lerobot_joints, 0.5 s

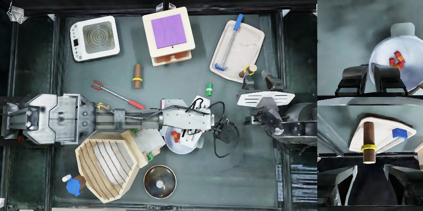R joints 8 -12 63 -61 67 -39, 154 -286 108, 82 1 -58, 0 100 2, 46. L joints 1 46 -37 -2 80 21, 2 -71 53, -3 1 -100, -93 36 4, 3. Camera -1 5 702, 9 3 -100, 0 -100 -3
{"right_j1.pos": 8.0, "right_j2.pos": -11.7, "right_j3.pos": 63.2, "right_j4.pos": -61.4, "right_j5.pos": 67.4, "right_j6.pos": -39.5, "right_grip.pos": 71, "left_j1.pos": 0.8, "left_j2.pos": 46.1, "left_j3.pos": -36.8, "left_j4.pos": -1.6, "left_j5.pos": 80.2, "left_j6.pos": 20.5, "left_grip.pos": 4}

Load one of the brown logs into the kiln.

{"right_j1.pos": 1.6, "right_j2.pos": -3.1, "right_j3.pos": 66.6, "right_j4.pos": -70.2, "right_j5.pos": 60.9, "right_j6.pos": -32.9, "right_grip.pos": 72, "left_j1.pos": 2.2, "left_j2.pos": 48.6, "left_j3.pos": -48.3, "left_j4.pos": -1.7, "left_j5.pos": 89.1, "left_j6.pos": 24.4, "left_grip.pos": 0}
